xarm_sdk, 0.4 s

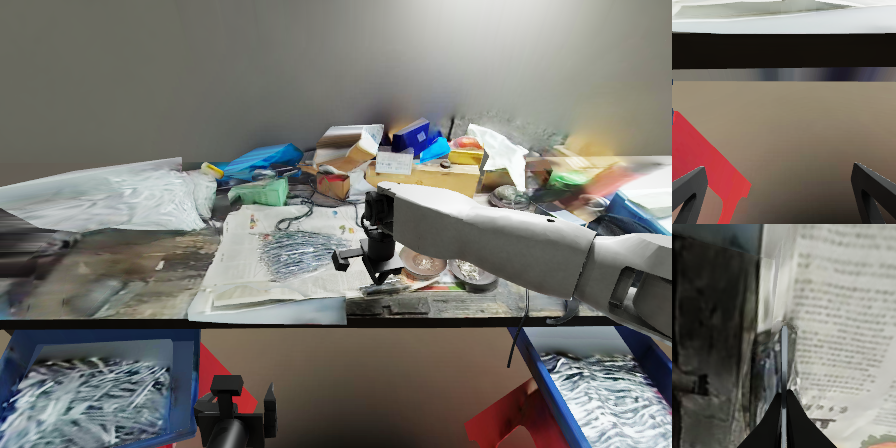R 669 -18 22, -1 0 -100, 97 25 -1, 3. L 443 243 -28, 92 1 -39, 0 -100 0, 89. Base. Camera 159 61 605, 77 2 -63, 2 -100 -2
right.set_servo_cartesian([669.4, -18.5, 21.9, -179.5, -0.2, 104.2])
right.set_gripper_position(29)
left.set_servo_cartesian([442.6, 243.0, -28.4, -179.5, -67.0, -0.2])
left.set_gripper_position(841)
base.move(0.0, 0.0, 0.0)

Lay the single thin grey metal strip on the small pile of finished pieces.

right.set_servo_cartesian([669.7, -18.2, 17.0, -179.5, -0.2, 104.2])
right.set_gripper_position(0)
